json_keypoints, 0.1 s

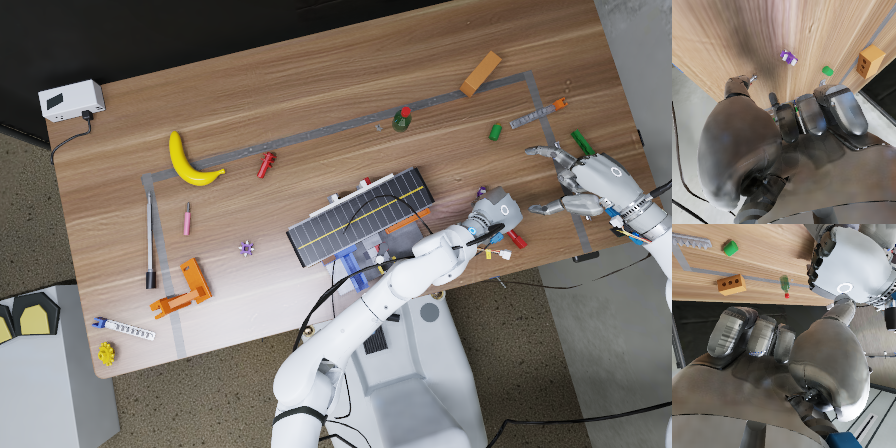R 462 -324 269, 24 55 -80, -97 19 -16, 95, tips -76 -113 229, -77 -227 226, -28 -145 132, -7 -147 129, 13 -153 122. L 411 -284 102, 10 -5 -99, 59 -80 10, 39, tips -69 143 219, -70 193 220, -33 152 123, -12 154 120, 8 159 113. Camera 404 98 1133, 10 -3 -99, -28 -96 0
{"right": {"points": [432.7, -390.1, 364.6, 517.5, -334.9, 278.2, 406.2, -312.5, 259.8], "thumb": [-75.7, -113.1, 228.9], "index": [-76.6, -227.2, 225.6], "middle": [-28.2, -145.3, 131.9], "ring": [-7.1, -146.8, 129.0], "little": [12.7, -152.8, 121.9]}, "left": {"points": [398.8, -278.4, 220.8, 428.0, -308.1, 104.4, 393.3, -260.5, 98.6], "thumb": [-69.5, 143.0, 218.5], "index": [-69.9, 192.8, 220.2], "middle": [-32.6, 151.7, 122.6], "ring": [-11.7, 153.7, 120.4], "little": [8.2, 159.4, 113.2]}}

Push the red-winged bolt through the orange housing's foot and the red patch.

{"right": {"points": [432.8, -390.0, 364.4, 517.5, -334.9, 277.9, 406.2, -312.5, 259.6], "thumb": [-75.8, -113.1, 228.9], "index": [-76.6, -227.4, 225.6]}, "left": {"points": [381.6, -306.7, 213.1, 411.2, -336.4, 96.5, 378.4, -284.2, 91.3], "thumb": [-69.4, 143.1, 218.5], "index": [-69.8, 192.5, 220.1], "middle": [-32.7, 151.8, 122.5]}}
